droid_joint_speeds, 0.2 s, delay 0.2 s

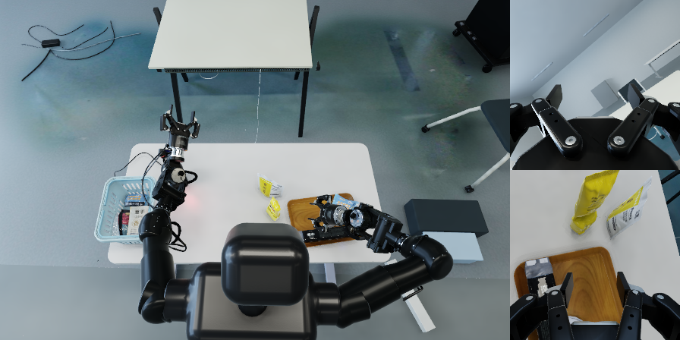R joints 76 -63 -18 101 41 -2 -19, 372 -224 164, 39 48 -78, 91 -12 39, 57. L joints -58 11 -48 -28 -12 -26 -23, 684 287 402, 93 -7 36, 18 -78 -60, 87. Camera -92 -5 1313, 49 1 -87, 3 -100 0

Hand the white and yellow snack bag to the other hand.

[0.32, 0.08, -0.14, -0.64, -0.78, 0.79, -0.72, 0.29, 0.00, 0.00, 0.00, 0.00, 0.00, 0.00, 0.00, 0.00]
